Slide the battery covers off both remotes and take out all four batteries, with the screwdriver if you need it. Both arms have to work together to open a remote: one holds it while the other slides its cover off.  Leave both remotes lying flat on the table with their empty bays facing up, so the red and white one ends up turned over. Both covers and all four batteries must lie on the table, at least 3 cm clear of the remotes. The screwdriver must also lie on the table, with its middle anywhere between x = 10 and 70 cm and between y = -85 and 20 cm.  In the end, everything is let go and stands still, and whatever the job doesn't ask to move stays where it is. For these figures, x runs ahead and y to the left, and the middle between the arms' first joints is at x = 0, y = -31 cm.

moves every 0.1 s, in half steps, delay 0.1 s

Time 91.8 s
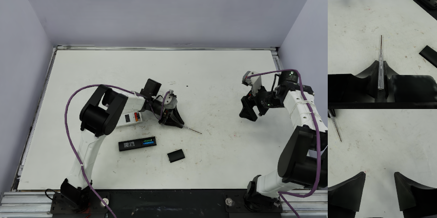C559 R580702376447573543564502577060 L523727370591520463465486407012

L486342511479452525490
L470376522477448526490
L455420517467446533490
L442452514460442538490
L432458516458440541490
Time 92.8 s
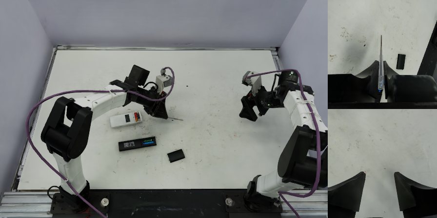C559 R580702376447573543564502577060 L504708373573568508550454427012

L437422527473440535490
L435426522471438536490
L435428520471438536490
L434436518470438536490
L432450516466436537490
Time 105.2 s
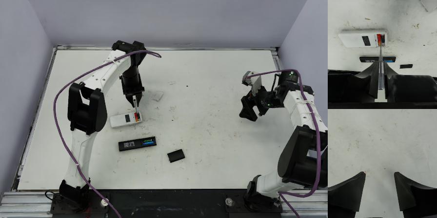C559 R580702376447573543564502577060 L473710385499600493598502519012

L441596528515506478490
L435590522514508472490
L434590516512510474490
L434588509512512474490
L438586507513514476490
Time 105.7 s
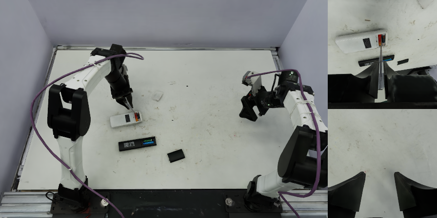C559 R580702376447573543564502577060 L467711384530595499593471523012

L442584506515514478490
L445582503516514482490
L449582502517514486490
L455578502517516492490
L459574501518516496490
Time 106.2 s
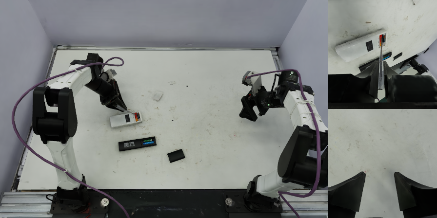C559 R580702376447573543564502577060 L461714383557582503580444523012

L466570502516516508490
L469562501511512514490
L472558503511512520490
L474556502509510522490
L474556502508510523490
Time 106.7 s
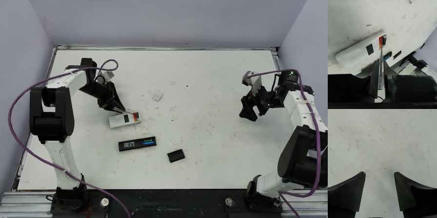C559 R580702376447573543564502577060 L460716383563578505576438519012

L474556502508508525490
L474556502508508525490
L474556502508508525490
L482528500506508517490
L491502498506506509490
L489484496506506509490
L486466493506506507490
L479452491506506507490
L475438490506506507490
L472414488507506504490
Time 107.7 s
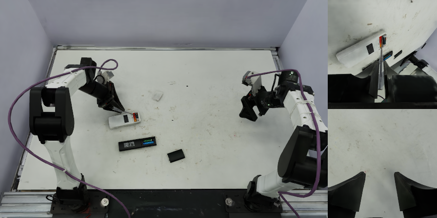C559 R580702376447573543564502577060 L459715383561579503577439519012

L474390488509506502490
L487380480514516505490
L499378469516526506490
L519398452522546515490
L537420438524562521490
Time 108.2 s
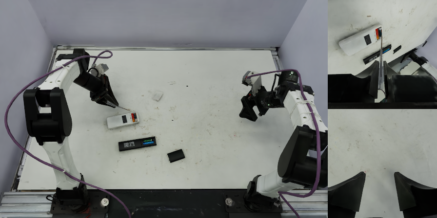C559 R580702376447573543564502577060 L455702383557582502581443514012

L551440428525576527490
L555448427527582528490
L545450432530584530490
L538450435532582529490
L537448438534582529490
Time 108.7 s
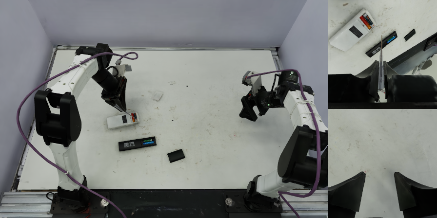C559 R580702376447573543564502577060 L466700374543590489586456474012

L535446440534582529490
L536446442534582529490
L534446445534582529490
L533448447531582528490
L531448447531582528490
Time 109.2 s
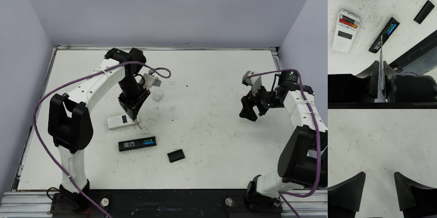C559 R580702376447573543564502577060 L476698363519597487569477431012

L530448452531582528490
L528450452531582528490
L519462460528570524490
L513472470523560519490
L500494484517538512490
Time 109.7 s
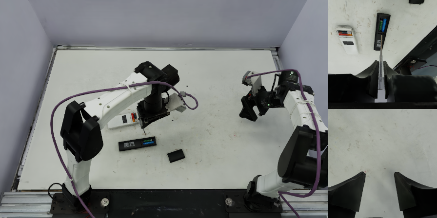C559 R580702376447573543564502577060 L487697353497600497528498404012

L489512490512524507490
L484522494509514502490
L493514498510510498490
L500494502510510491490
L504478501510508491490
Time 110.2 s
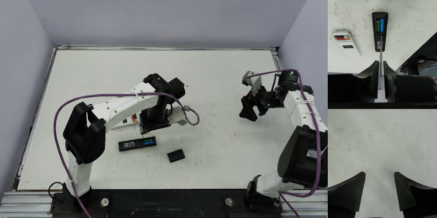C559 R580702376447573543564502577060 L485705352490599498522500402012

L501470498508508492490
L499468494507508494490
L498468492507508494490
L498468492507508494490
L496468493507508494490
L496468493507508494490
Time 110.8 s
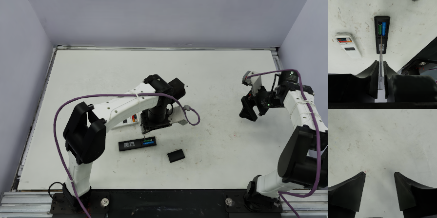C559 R580702376447573543564502577060 L486705353491600499522501402012

L496468493507508494490
L496468491507508494490
L496468491505508495490
L494468491505508495490
L494468491505508495490
L496468491505508495490
L496468491505508495490
L496468491505508497490
L494468491505508497490
L494468491505508497490
L496468491505508495490
L496468491505508495490
L496468491505508495490
L496468491505508495490
L496468491505508495490
L496468491505508497490
L494470491505508497490
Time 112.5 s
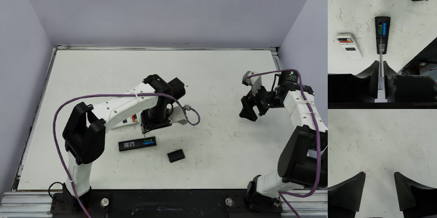C559 R580702376447573543564502577060 L486705353492600500521502402012

L494478493503506497490
L494490493
L496496493
L494496493
L496494493
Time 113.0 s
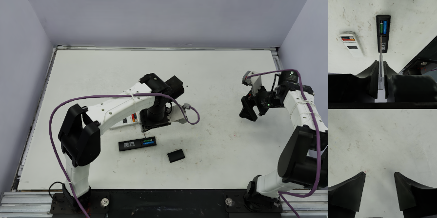C559 R580702376447573543564502577060 L485702353494600502520503402012

L496494493
L500500492496502501490
L506508490494500499490
L506514492492500500490
L507518494492500502490
L507522494492502502490
L509528494491502504490
L509530496491502504490
L509532496491502504490
L510532498491502504490
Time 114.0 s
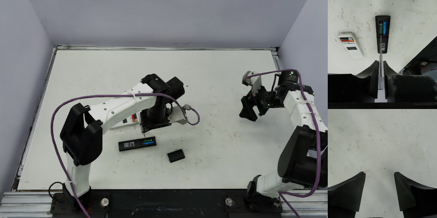C559 R580702376447573543564502577060 L486704353493600501520502402012

L510530498492502502490
L510530498492500502490
L510530498492502502490
L509526494492502502490
L507522494492502502490
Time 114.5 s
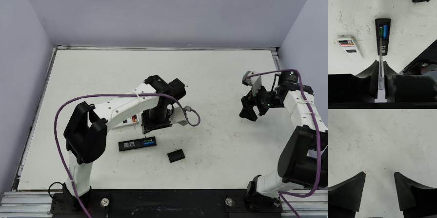C559 R580702376447573543564502577060 L486707354491600499520501402012

L506518492492502502490
L504516493492502502490
L504516493492502502490
L504516493492502502490
L504514493494502501490
L506514492494502501490
L504512493494502501490
L503510495
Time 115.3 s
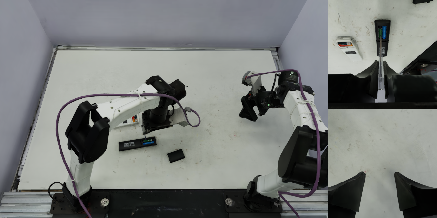C559 R580702376447573543564502577060 L486708354491600498519500402012

L503510495
L503510495
L503510495
L503510495
L503510495
L503508495
L501506498
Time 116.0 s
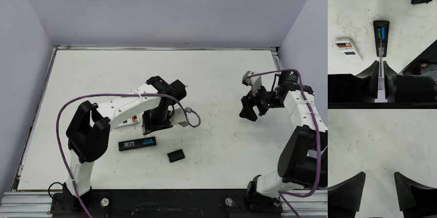C559 R580702376447573543564502577060 L487709353491600497519499402012

L501504498
L501504498
L501504498
L501504498
L501504498
L501504498
L501504498
L501504498
L501504498
hold
L514520499500500498490
